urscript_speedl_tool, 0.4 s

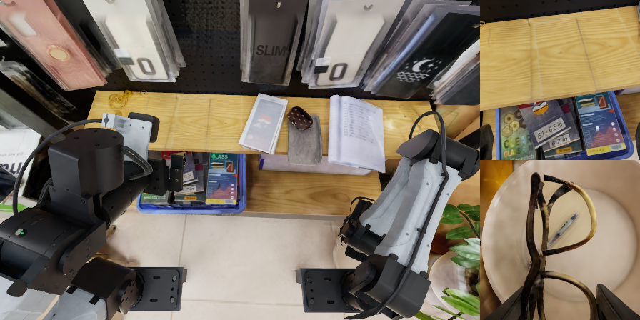R 406 802 36, 60 79 -15, -42 14 -90, 48. L -163 419 195, 14 65 75, 98 0 -18, 98. Camera 1000, 0 92 40, 100 0 0

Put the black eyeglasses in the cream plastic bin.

speedl(in_tool([-0.031, 0.006, 0.106, -0.04, -0.03, 0.27]), a=5) # right
rq_move(142) # right
speedl(in_tool([0.000, 0.000, 0.000, 0.00, 0.00, 0.00]), a=5) # left
rq_move(0) # left
